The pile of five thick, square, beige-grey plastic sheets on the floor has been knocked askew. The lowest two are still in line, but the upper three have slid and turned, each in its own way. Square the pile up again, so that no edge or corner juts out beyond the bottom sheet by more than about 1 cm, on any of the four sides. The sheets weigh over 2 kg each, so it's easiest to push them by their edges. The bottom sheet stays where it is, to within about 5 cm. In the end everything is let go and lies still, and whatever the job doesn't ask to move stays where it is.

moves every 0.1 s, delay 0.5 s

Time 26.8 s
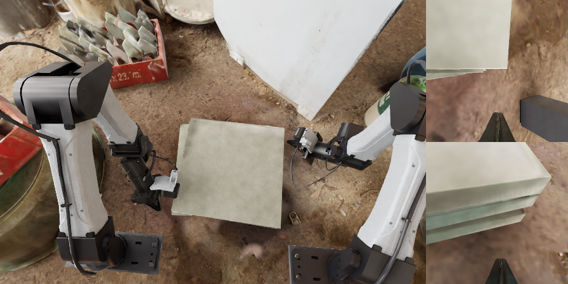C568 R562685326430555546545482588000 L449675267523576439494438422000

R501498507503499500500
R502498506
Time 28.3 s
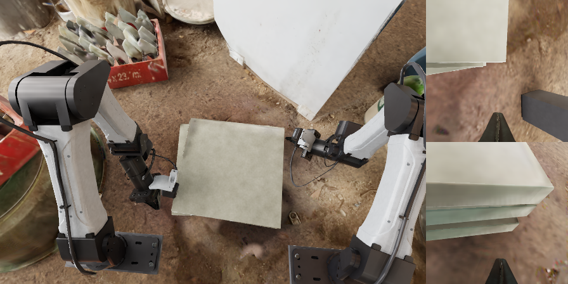C568 R561685330429551548537470588000 L448674268521576439492439421000

R465479497503489512500 L514484571510500511500
R454463497508482517500 L518488567511500511500
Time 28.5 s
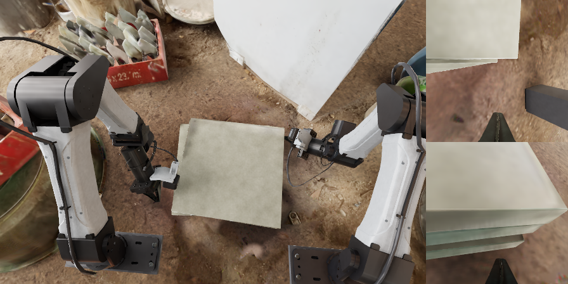C568 R558685331428550547535468588000 L448671276518577439492439421000

R443449498512476522500 L521494563510500511500
R437438498516471525500 L524500557509499511500
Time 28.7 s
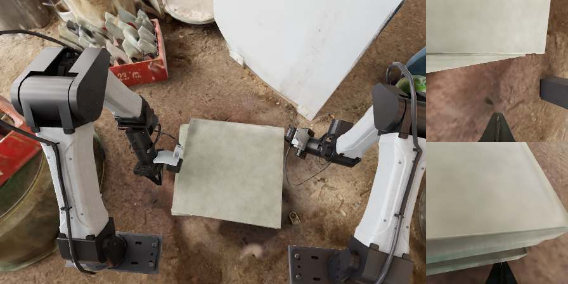C568 R556685331427550547535469588000 L450667289514580442493442419000

R430426497519467529500 L526504556510499511500
R428426499519466528500 L528508555511498510500
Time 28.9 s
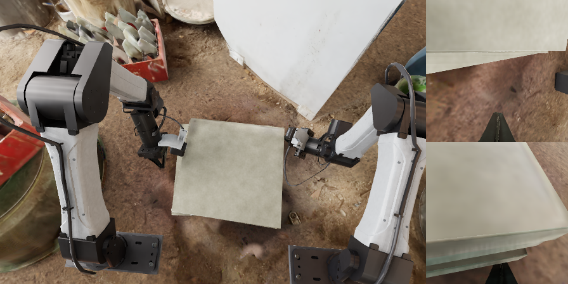C568 R556686331428550547536469588000 L452663302510585448494448415000

R426427501518465528500 L530511554512498509500
R426426500518464529500 L526517546511497508500
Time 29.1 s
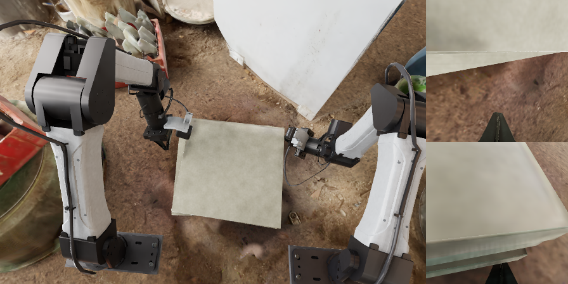C568 R556686331428550547536470588000 L456659315506589456495456410000

R425425501518464529500 L522522538510497507500
R423425502519464529500 L514525526506497506500
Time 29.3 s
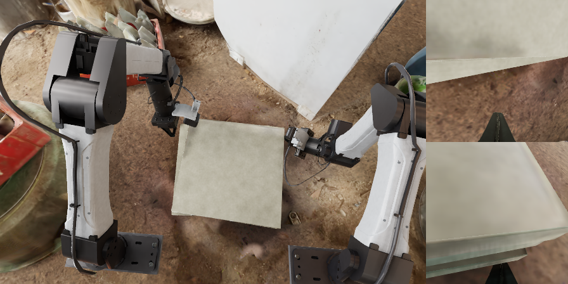C568 R556686331428550547536470588000 L460657325501593462495462408000

R423424502519464530500 L508526519504497505500
R424424500518464530500 L502522509501497504500
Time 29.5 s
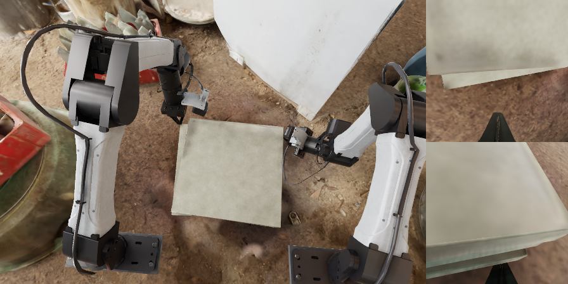C568 R555686332428551547536469588000 L466656336498596470496470405000

R424423499517464531500 L499517502499498503500
R424423498517464531500 L499513500499498503500
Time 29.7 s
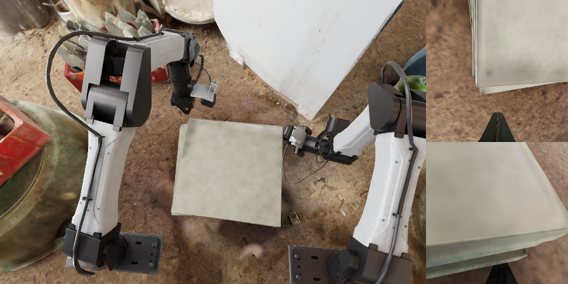C568 R555686333427551546535470589000 L471657345496598479496479402000

R423422498517464531500 L500512499499498503500
R423422498516463532500 L499513498498498502500
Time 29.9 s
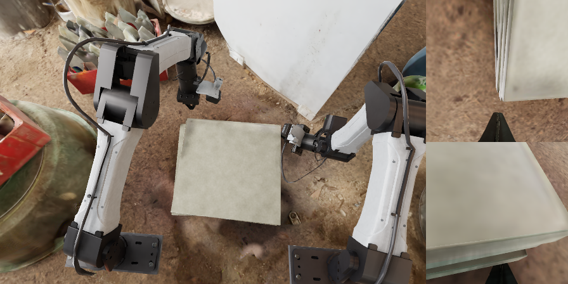C568 R553686335427551545533469589000 L474659350495598484497483401000

R423421498516463532500 L500513498498499502500
R422421498517463532500 L499511496498499502500
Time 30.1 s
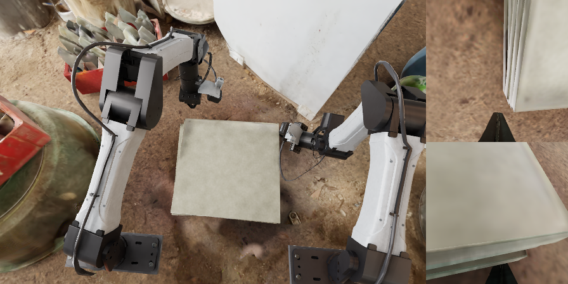C568 R552686336426552544531468590000 L474661351494599485498485401000

R421420499518463532500 L500507496
R418420494517463533500 L500502498
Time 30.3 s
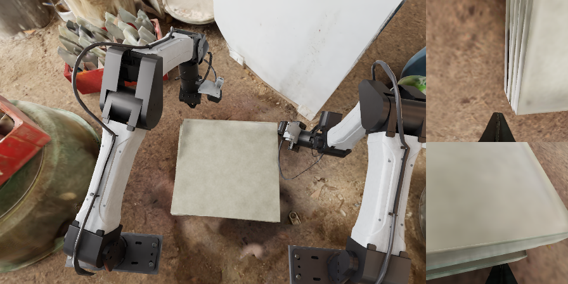C568 R550686337426552543530468590000 L474661352493599485498485401000

R416420491516462534500
R412419488515460535500
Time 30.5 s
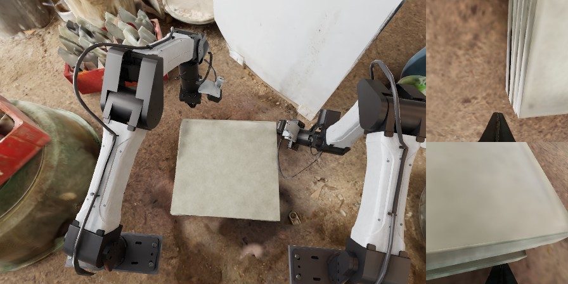C568 R549686338425552541529470591000 L474662352493599485499485401000

R409417485514459537500
R409423483513461536500
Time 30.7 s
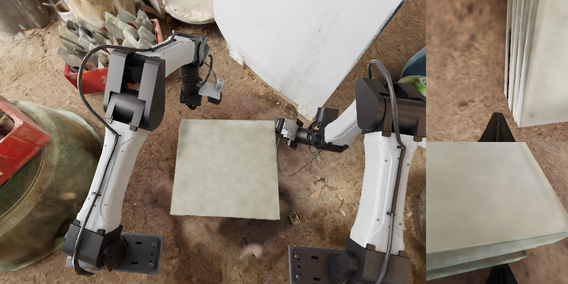C568 R548686339424552540528470591000 L474664351492598484499484401000

R409428480512462535500
R436451489508474524500
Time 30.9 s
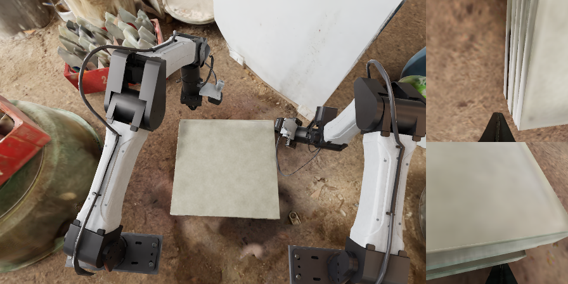C568 R548686339424552539527470592000 L475664351492598484500484401000

R462474498504486514500
R487488501503494506500
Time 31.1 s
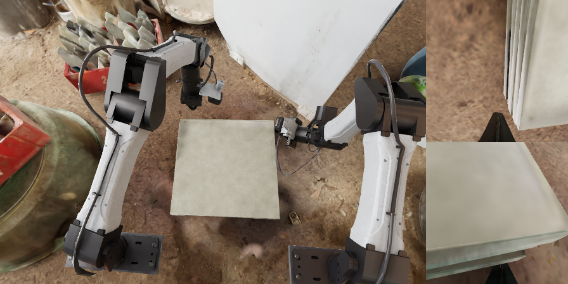C568 R548686339424552538527472592000 L474664351492598484500484401000

R511502504500502499500
R517500504
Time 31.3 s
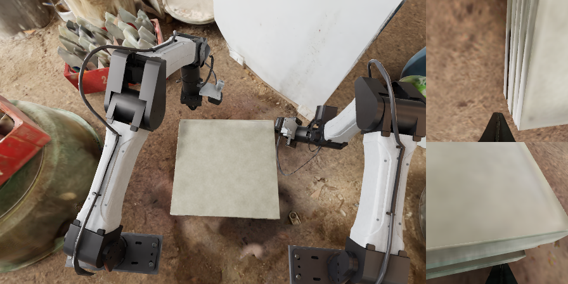C568 R548686339423552538526472592000 L474664351492598484500484401000

R523499504
R520499502
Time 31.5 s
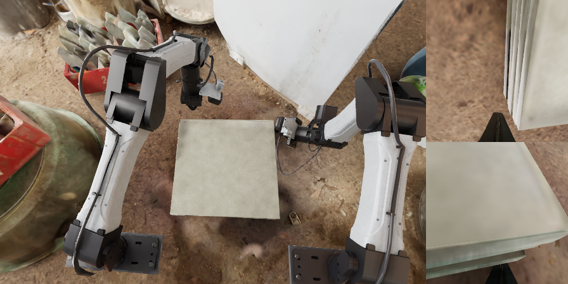C568 R548686339423552537526473593000 L474664351492598484500484401000

R513499502
R505499500
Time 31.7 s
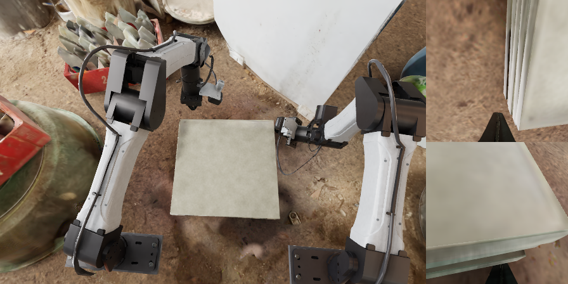C568 R548686339423552537526473593000 L474664351492598484500484401000

R502500499
R502500499
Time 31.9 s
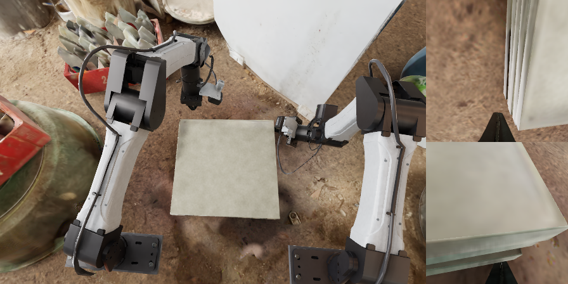C568 R549686340423552536526474593000 L474664351492598484500484401000

R502500499
R502500500
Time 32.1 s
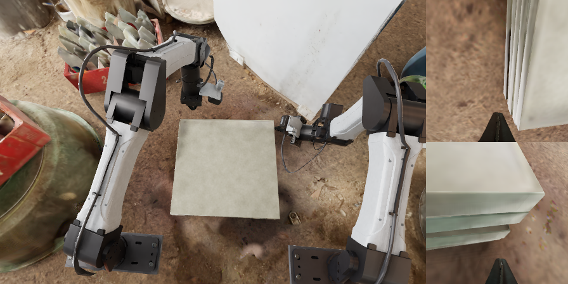C568 R552686340423552537527473593000 L474664351492598484500484401000

R502500500
R502500500
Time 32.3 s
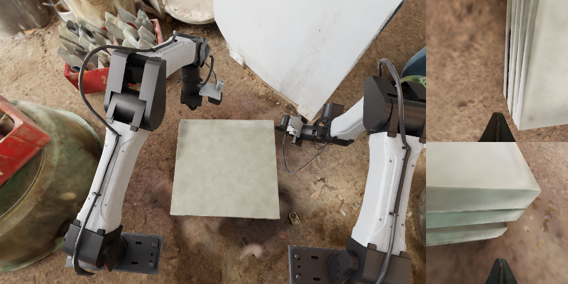C568 R552685340423552538526472592000 L474664351492598484500484401000

R502500500
hold
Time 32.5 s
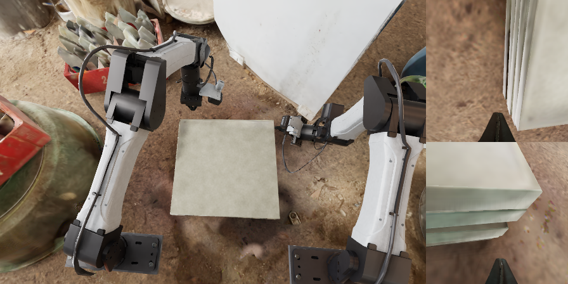C568 R552686340423552537526472592000 L474664351492598484500484401000

hold
hold
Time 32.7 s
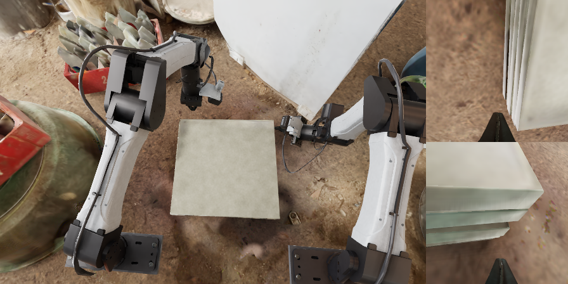C568 R552686340423552537526472593000 L474664351492598484500484401000

hold
R511494495497504502500 L499494508503501500500
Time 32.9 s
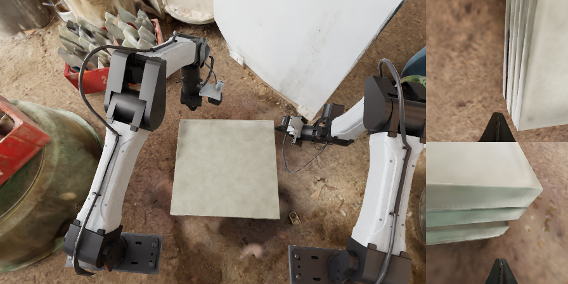C568 R553686340423552537526472592000 L474664351492598484500484401000

R522488491494508504500 L497489515505502501500
R534483487492513506500 L496482524509503502500
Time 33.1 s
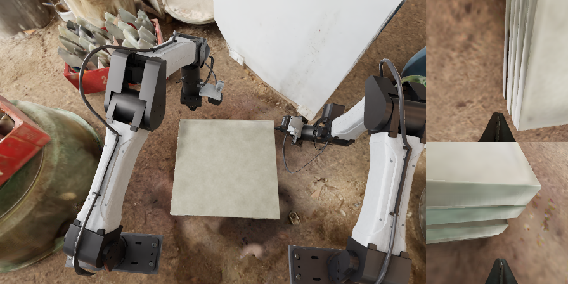C568 R553686340423552537526472592000 L474664351492598484500484401000

R540476488491515508500 L496476532512504502500
R534473497493514508515 L495477531512504502515
R527475504496511507515 L494478528511503501515
R512481504497507505526 L495482522508502501526
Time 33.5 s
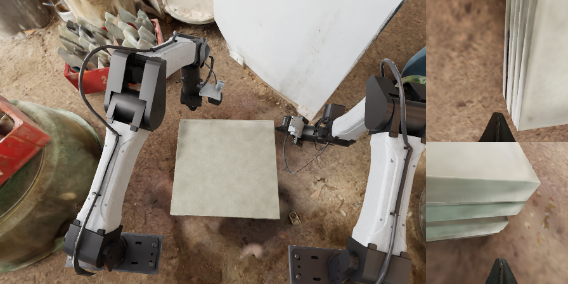C568 R554686339423552538528474592000 L474664351491598484500484401000

R503485503498503503516 L496483519507502500516
R500486503499502502508 L498485517507501499507
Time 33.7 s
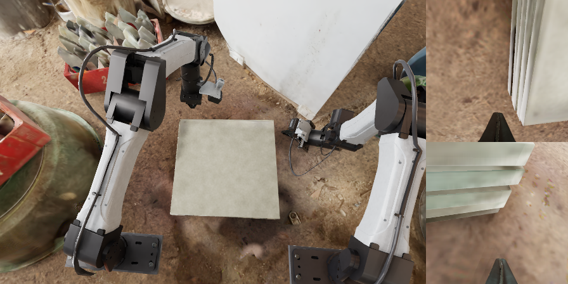C568 R560686336425552540536481591000 L474662353490599487499487401000

R500486504 L498489512505501499500
R500486504 L498488511504501499500
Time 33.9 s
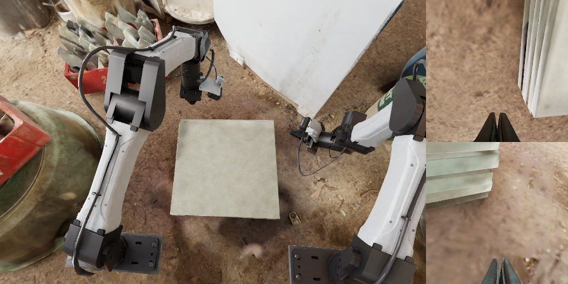C568 R567683335426551544543486589009 L474660356488599491497490400010

R500487503 L497489510504501500500
R501489504501500500515 L498489510504500499515
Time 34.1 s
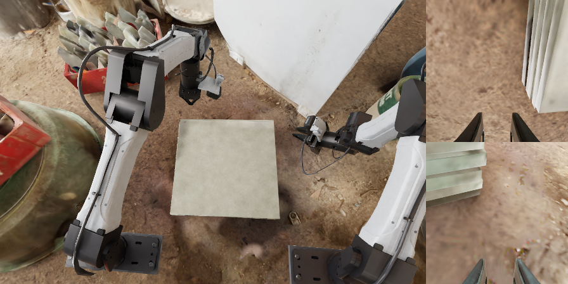C568 R569683335426550546547488588026 L473659357488599493497492400027

R500493502501500500515 L500489509504500499515
R499497500500500500508 L502489508503500499508
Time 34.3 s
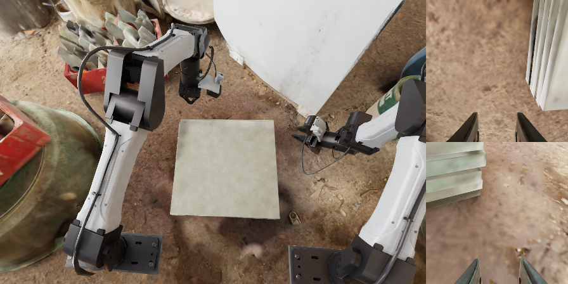C568 R569683335426550546547489588030 L473659358488599494496493400030

L503489506
L502491505
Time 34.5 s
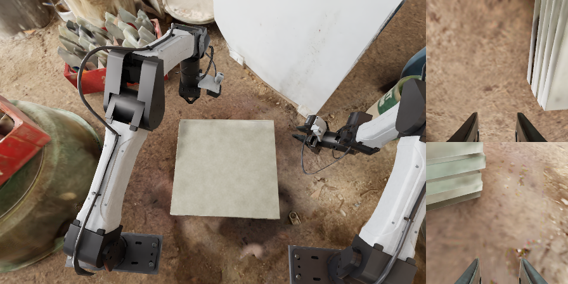C568 R569682335426550546548490587030 L473659359487599494496494400030

L501495500
R500500501500500500516 L501496500501500500515
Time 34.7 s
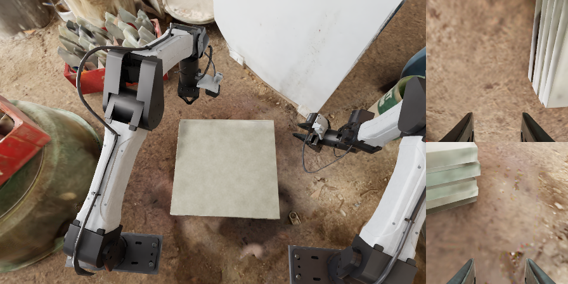C568 R569680336427549547548489587040 L472659359487599495496494400041

R500500500500500500516 L501496500501500500515
R501500501500500500507 L500497499500500500507
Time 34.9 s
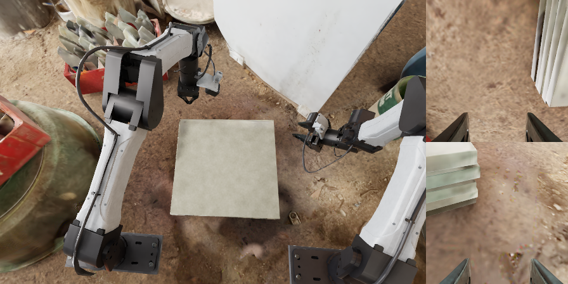C568 R569679336426549547548490587044 L472658360488599496496496400045

L500500497
L500504496
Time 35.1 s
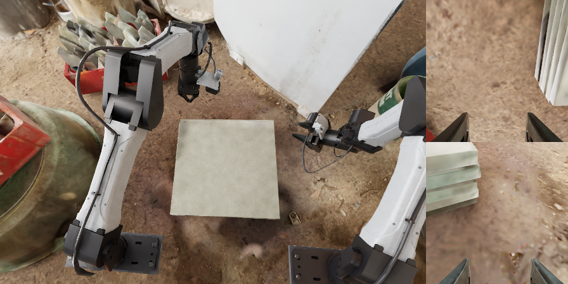C568 R569679336426549546548490587044 L472658361488599497496497400045

L500504497
L500503497
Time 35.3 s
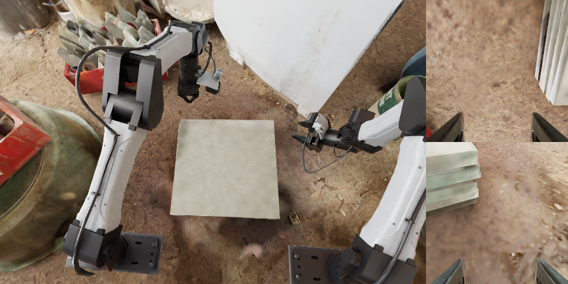C568 R569679336426549546548490587056 L472657361488599498496497400056

L500502498
L500502499
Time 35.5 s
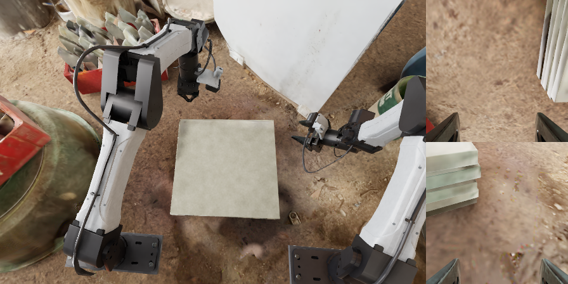C568 R569679336426549546548490587060 L473655362488599499496498400060

L500502498
hold
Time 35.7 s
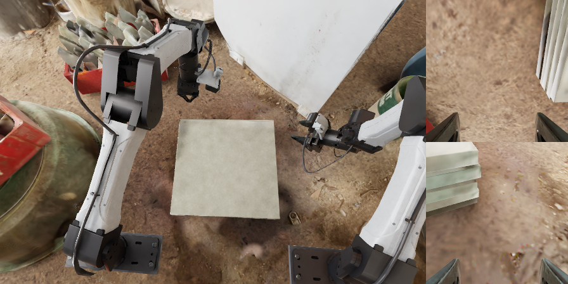C568 R569679336426549546548490587060 L472656362488599498496498400060

hold
hold
hold
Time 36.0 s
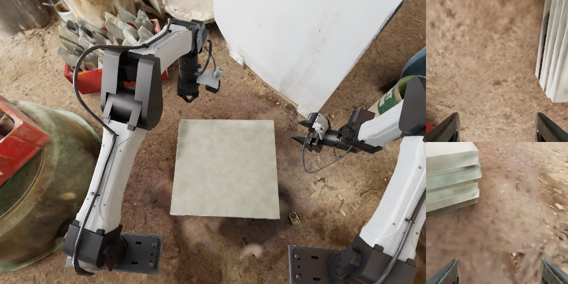C568 R569679336426549546548490587060 L472656361488599498496498400060

hold
hold
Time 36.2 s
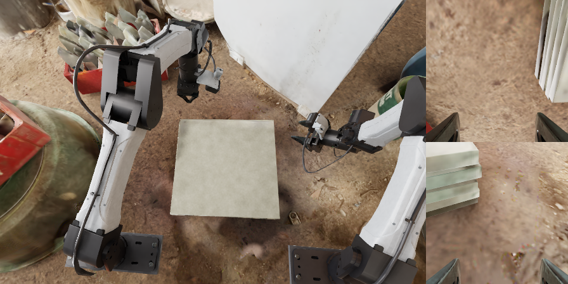C568 R569679336426549546548490587060 L472656361488599498496497400060

hold
hold
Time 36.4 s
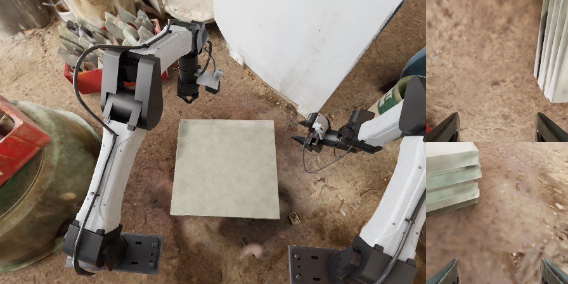C568 R569679336426549546548490587060 L472656361488599497496497400060

hold
hold
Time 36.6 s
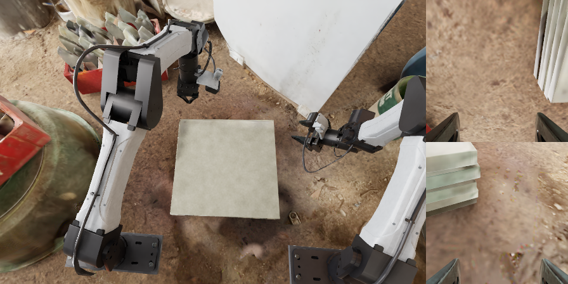C568 R569679336426549546548490587060 L472656361488599497496497400060

hold
hold
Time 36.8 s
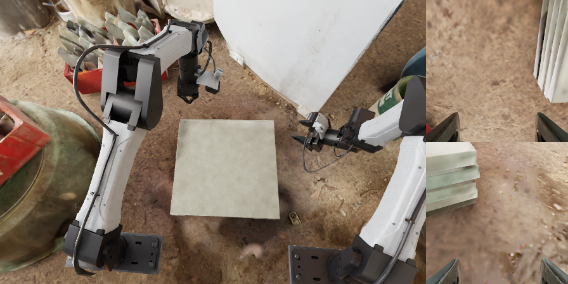C568 R569679336426549546548490587060 L472656361488599497496497400060

hold
hold
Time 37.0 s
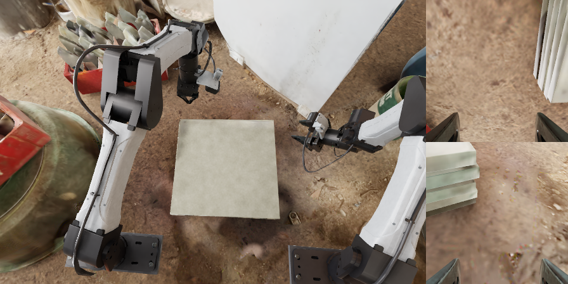C568 R569679336426549546548490587060 L472656361488599497496497400060

hold
hold
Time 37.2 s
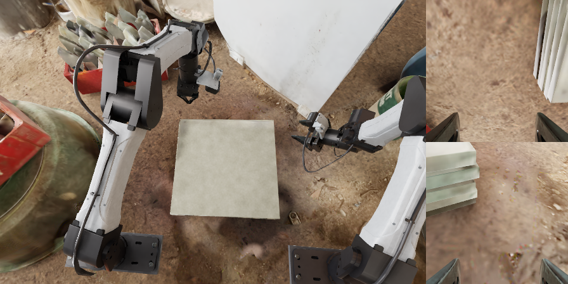C568 R569679336426549546548490587060 L472656361488599497496497400060

hold
hold
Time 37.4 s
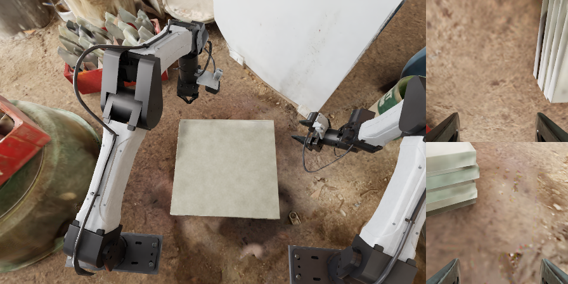C568 R569679336426549546548490587060 L472656361488599497496497400060

done
